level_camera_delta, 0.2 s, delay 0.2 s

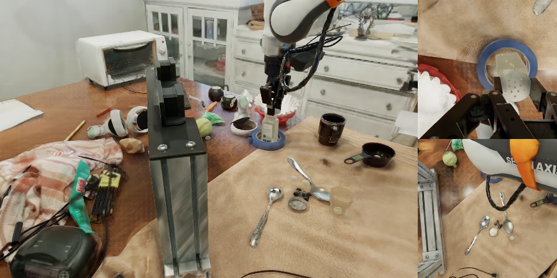R 197 353 763, 5 100 -1, -65 3 -76, 38. Camera 474, 0 51 86, 100 0 0

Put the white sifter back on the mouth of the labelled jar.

R493501504496499502462
